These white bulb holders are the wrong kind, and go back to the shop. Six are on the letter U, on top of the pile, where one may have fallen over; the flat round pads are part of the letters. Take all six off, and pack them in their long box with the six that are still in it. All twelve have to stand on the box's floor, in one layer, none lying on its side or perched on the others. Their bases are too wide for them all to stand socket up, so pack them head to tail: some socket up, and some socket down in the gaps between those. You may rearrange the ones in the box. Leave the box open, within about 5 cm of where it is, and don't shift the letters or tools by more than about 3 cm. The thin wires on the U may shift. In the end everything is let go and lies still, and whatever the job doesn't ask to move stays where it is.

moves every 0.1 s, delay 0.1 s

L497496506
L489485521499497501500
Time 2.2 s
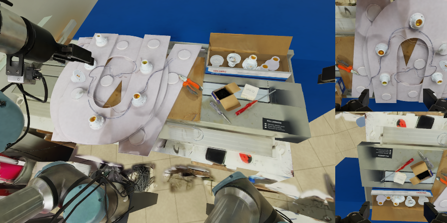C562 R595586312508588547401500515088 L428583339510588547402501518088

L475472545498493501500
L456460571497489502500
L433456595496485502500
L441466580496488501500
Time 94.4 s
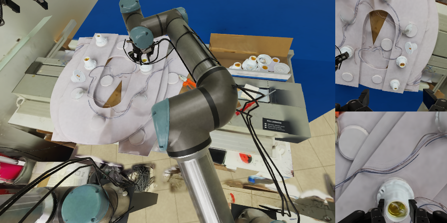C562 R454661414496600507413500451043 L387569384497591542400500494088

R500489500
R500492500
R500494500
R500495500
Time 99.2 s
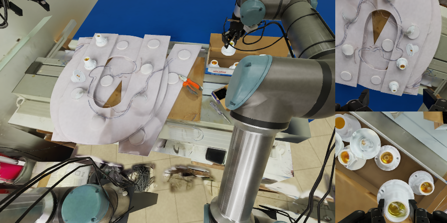C562 R568656427497600508409500459043 L385574386499592539401505486088

L474567528488466480500
L469578529486461478500
L464587529484457476500
L461595527483453475500
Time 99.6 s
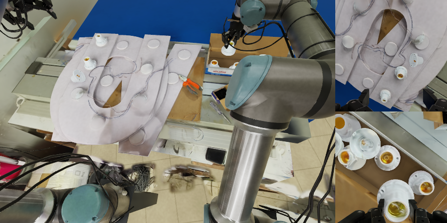C562 R568656427497600508409500459043 L379590393505595530411518457088

L458601524482450475500
L455605520481448475500
L454606515480447475500
L454606510479447476500
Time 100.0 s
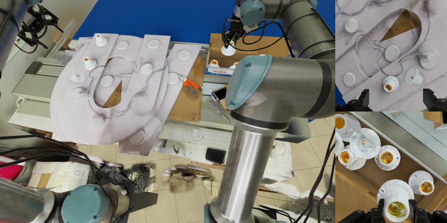C562 R568655427497600508409500459043 L369614398515597519441524423088

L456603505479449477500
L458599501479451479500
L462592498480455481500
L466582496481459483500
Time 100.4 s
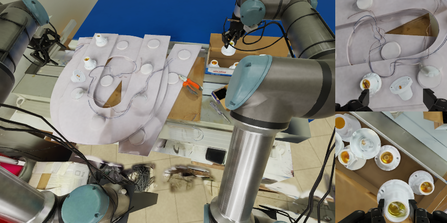C562 R568655427497600508409500459043 L358639399527596511483516403088

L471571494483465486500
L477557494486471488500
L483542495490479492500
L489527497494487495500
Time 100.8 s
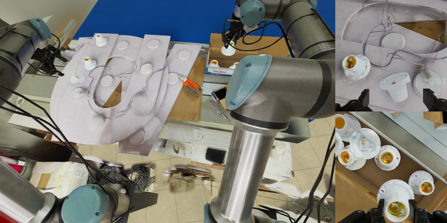C562 R568656427497600508409500459043 L352655398535593507512503401088

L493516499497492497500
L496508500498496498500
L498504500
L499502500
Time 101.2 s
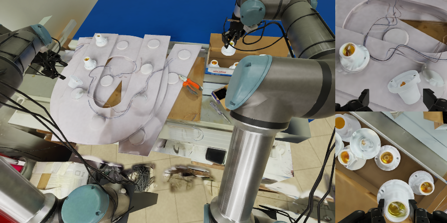C562 R568656427497600508409500459043 L350658398537593507518500402088

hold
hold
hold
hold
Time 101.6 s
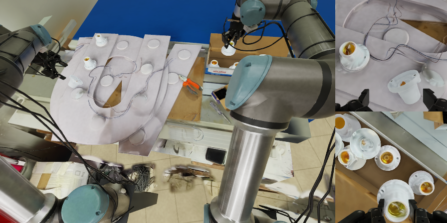C562 R568656427497600508409500459043 L350659398538592506519499402088

hold
R500504500
R500508500
R500514499
R500518499
R500521498 L500502497500495500500
R500523498 L500504494500491500500
R500524498 L499506489500484500491
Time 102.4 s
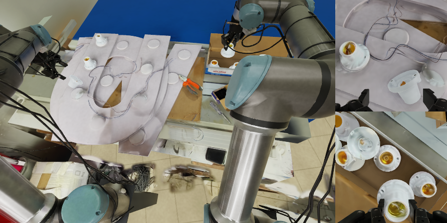C562 R568660427497600508409500459043 L350659397537593507521499402088

R500524499 L499506485501478500491
R500524499 L499507483501474500485
R500524500 L499508481501472500485
R500525500 L498509480500471500487
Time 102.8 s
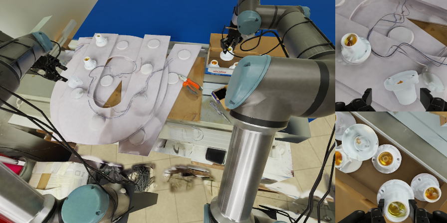C562 R568665426497600508409500459043 L350661394535593514538499407079

R500525500 L498509480500471500489
R500525500 L500512483500474500492
R500525500 L501515486500477500492
R500524500 L503517492500484500500
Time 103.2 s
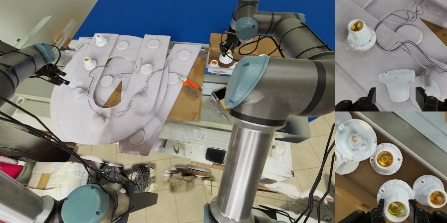C562 R568671426497600508409500459043 L349664390531593521558499419067

R500523500 L504519497500489500500
R502520500 L505519501500494500500
R503517501 L507520503
R506512502 L507520504
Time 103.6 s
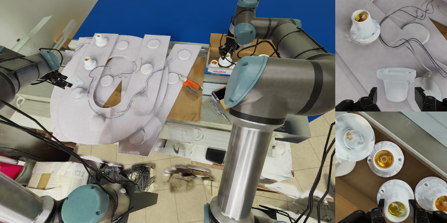C562 R569676426497600508409500459043 L350668389529593524565499424065

R508508503 L506519504
R509505503 L505516503
R510503504 L504513503
R509501504 L503508501500500500460
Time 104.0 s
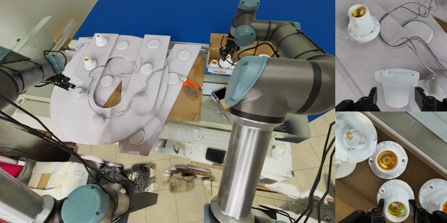C562 R570678427497600508409500459043 L351672390529593524565499424065

R508501503 L502504501500500500460
R505501502500500501514 L501502500500500500460
R503501501
L501501500500500500460
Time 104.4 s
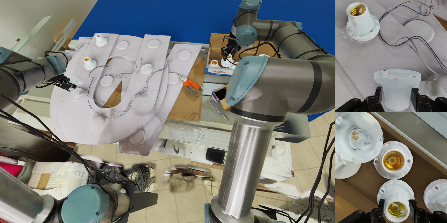C562 R572679427497600508409500459043 L352673390529593525565500424046

L501501500500500500460
L501501500500500500460
R500500501500500500492 L501501499500500500460
R500497500500500500491 L501499499
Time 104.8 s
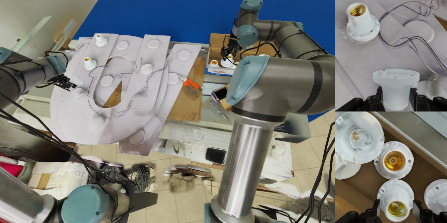C562 R572679428496600508409500459057 L352673390529592525565500424046

R500493500500500500491 L501497499
R500489500500500500491 L501495499
R500485500500500500495 L501493499
R500485500 L500493500
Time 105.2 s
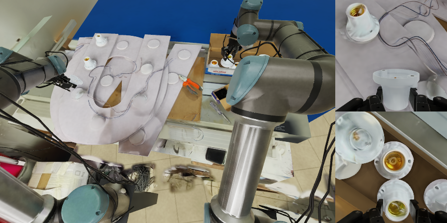C562 R572678427496600507409499459048 L352673390529593524565499424046

R500482501 L500491500
R500480501 L499489501
R500478501 L499488501
R500477500 L499486501
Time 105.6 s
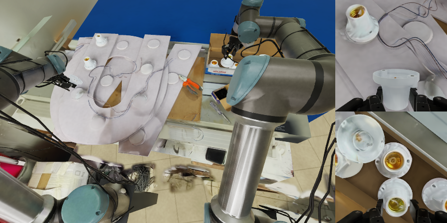C562 R572675428496600507409499459048 L352671390529593524565499424046

R500479500500500499540 L499488501
R500482500500500499540 L499489501
R500485500500500499540 L499491501
R500487500501500499540 L499492501
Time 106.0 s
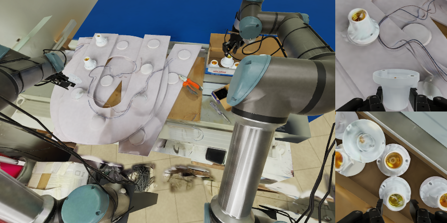C562 R573671428496600507409499459056 L352669390529593524565499424046

R499489500501500500532 L499493501
R499490500501500500518 L499494501
R499491500 L499494501
R499492500 L499494501
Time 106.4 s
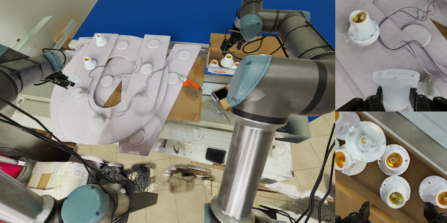C562 R572669428496600507409499459088 L352668390529593524565499424046

R500492500 L499495501
R500489501 L500494500
R500486501 L500493500
R500487501 L500494500
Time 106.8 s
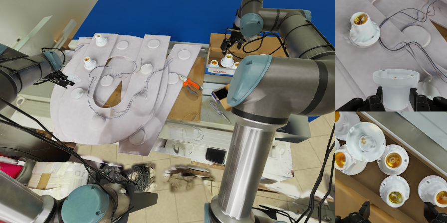C562 R572668428496600507409499459088 L352667390529593524565499424046

R500489500 L500495500
R500492500 L500497500
R500494500 L500498500
R500495500
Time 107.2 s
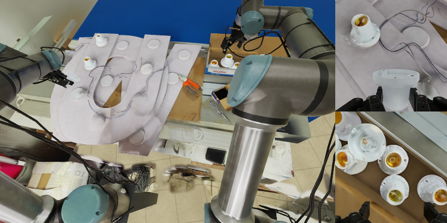C562 R572666428496600507409499459088 L352666390529593525565500424046

R500495500
R500496500
R500497500
hold
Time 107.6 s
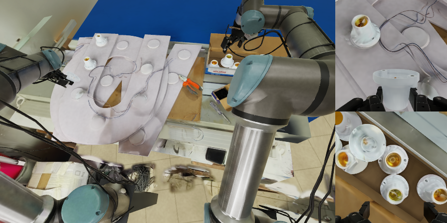C562 R572665428496600508409500459088 L352666390529593525565500424046

hold
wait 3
L508498504500501500490
L531491513499503500490
L567480525499507500490
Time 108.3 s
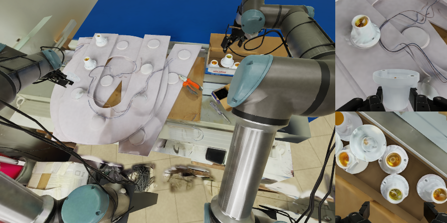C562 R572665428496600508409500459088 L353666390529593524565500424046

L610467535499511499490
L599470530499510499490
L631461531499513499490
L601471520499510499490
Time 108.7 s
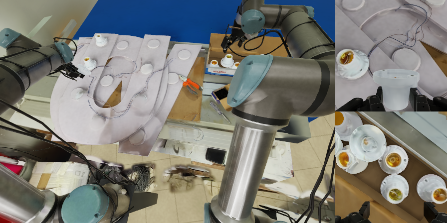C562 R572665428496600508409500459088 L375659398531593522559499419046

L634462517499513499490
L605471510499510499490
L639462503498514499490
L608470499499511499490
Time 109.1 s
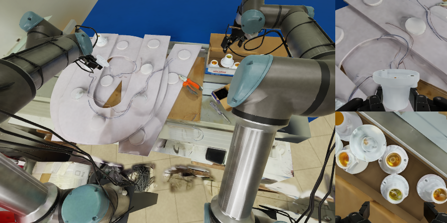C562 R572665428496600508409500459088 L404651403534592518551498414046

L639462489498514499490
L607471489499511499490
L631464477498513499490
L599472480499510499490
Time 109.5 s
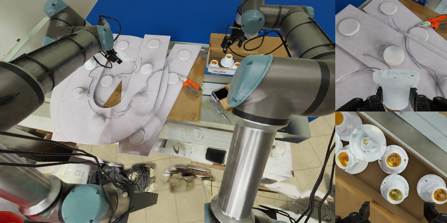C562 R572665428496600508409500459088 L433642402536592513541497409046

L616467469498512499490
L620466460498513499490
L596473465498510499490
L590474463498510499490
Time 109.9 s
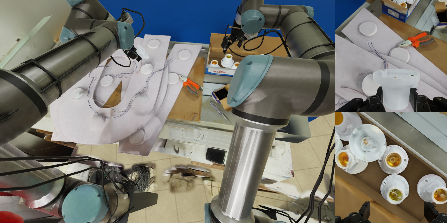C562 R572665428496600508409500459088 L461634395538592508532495405046

L568480469499507499490
L547486477499505499490
L529492485499503500490
L515496491
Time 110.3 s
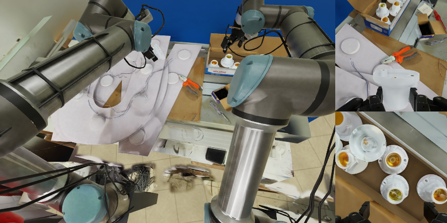C562 R572665428496600508409500459088 L476630388539592505527494404046

L507499495
L503499497
L502499498
hold
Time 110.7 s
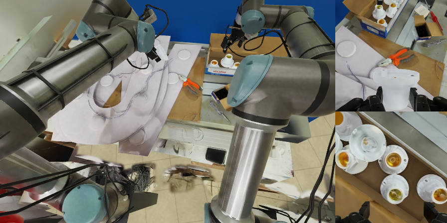C562 R572665428496600508409500459088 L478630387539592505526494404046

hold
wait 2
R495500498499500501500
R479499492497502506500
R456498482493504513500
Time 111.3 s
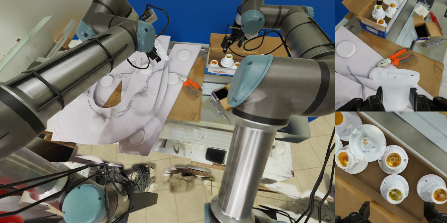C562 R572665427496600507409499459088 L478629387539592504526494404046

R429494470488507522500
R404486457483511530500
R382475445477515536500
R403477454480513529500
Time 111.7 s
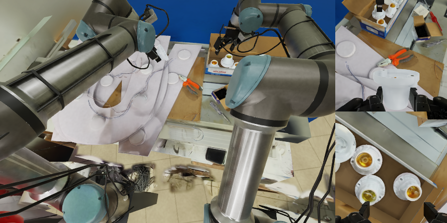C562 R554664420477597498409477466088 L478629387539592504526494404046

R394466448476516532500
R388453444472519534500
R410459455476516527500
R402447452472519529500
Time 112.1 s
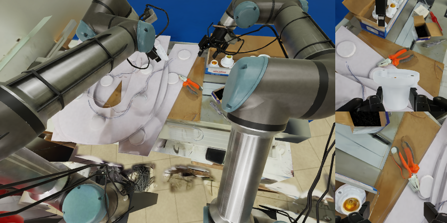C562 R528656407450585484416448486088 L478629387539592505526494404046

R401437453468521530500
R398427454464524531500
R420440465471519524500
R427438470470519523500
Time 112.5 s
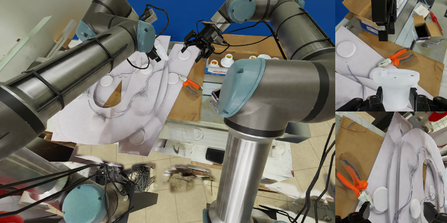C562 R505642396428565475431429515088 L478629387539592505526494404046

R437441476472518520500
R445445481474516518500
R457455486478513514500
R471469491485509509500
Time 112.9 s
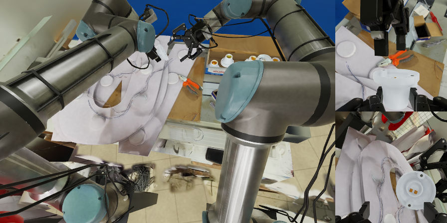C562 R490629391415546473447426540088 L478629387539592505526494404046

R483481495491506505500
R491489498495503503500
R496494498
R498497499
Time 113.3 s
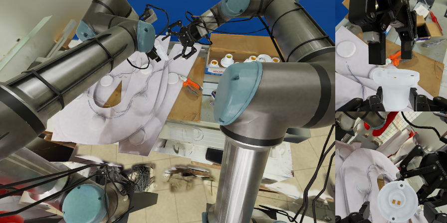C562 R486624389412540474452427548088 L478629387539592505526494404046

R499498499
hold
hold
hold
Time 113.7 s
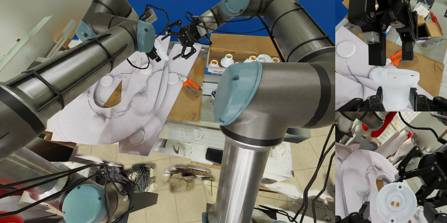C562 R486624389412540474452427549088 L478629387539592505526494404046

hold
R499501500
R497502499
R496502499
R495503499
R495504499
R496503499
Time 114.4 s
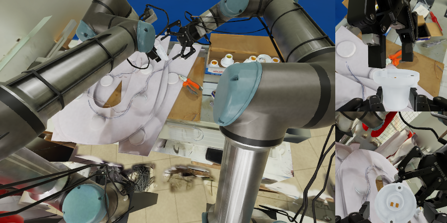C562 R485624389412540474452427549088 L478629387539592505526494404046

R497503499
R497503499
R497503499
R496503499
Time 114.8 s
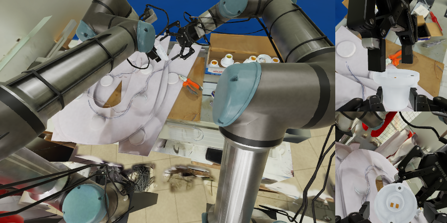C562 R484625389412540474452427549088 L478629387539592505526494404046

R496503499
R496503499
R496503499
R497503498
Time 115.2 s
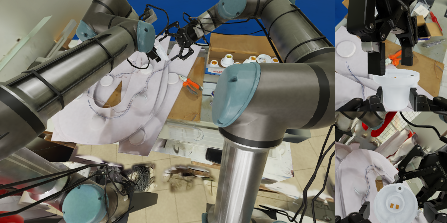C562 R483625389412540474452427549088 L478629387539592505526494404046

R497503498
R497503498
R497502499500500500460
R498502499500500500460
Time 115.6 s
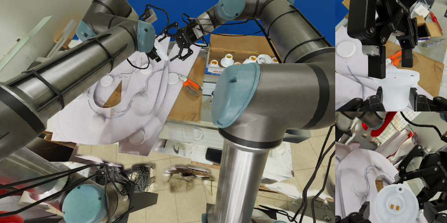C562 R482625388412540474452427549088 L478629387539592505526494404046

R498502500500500500460
R499502500
R499502500500500500460
R499501500499500500460
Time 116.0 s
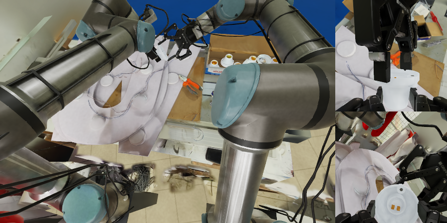C562 R482626388412540474452427548072 L478630387539592505526494404046

R499501500499500500460 L501500500500500499540
R499501500499500500460 L501499500500500499540
L501499500500500499540
L501500500500500500540
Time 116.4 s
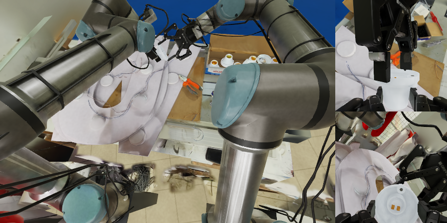C562 R482625388412540474452427549072 L478629387539592505526494404051

L500500500500500500537
L500500500500500500520
hold
hold
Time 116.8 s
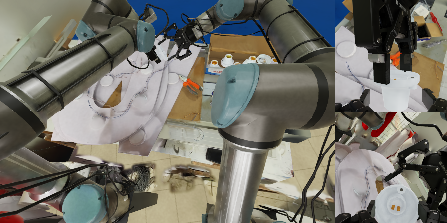C562 R482626388412540473452427549072 L478629387539592505526494404087

hold
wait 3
R503502501502499499490
R513509503506497497490
R528519508512493493490
